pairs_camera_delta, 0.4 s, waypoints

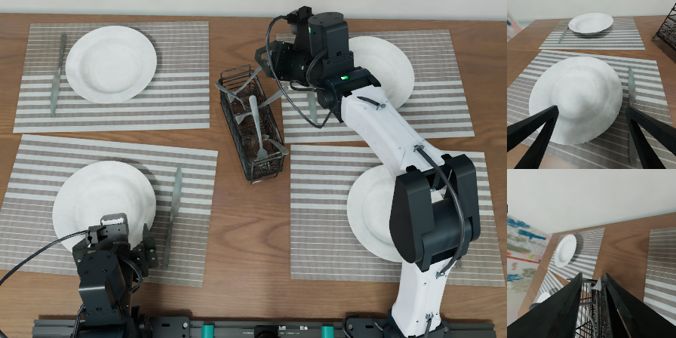R 27 -227 858, -63 -38 68, 75 -5 66, 29. L -255 123 814, -18 -57 80, 98 -11 15, 91. Camera 907, 2 -34 -94

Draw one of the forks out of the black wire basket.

R: position x=+0 y=+0 z=+0 rotation rx=+0.0 ry=+0.1 rz=+0.1 grip=-29 | L: position x=+0 y=+0 z=+0
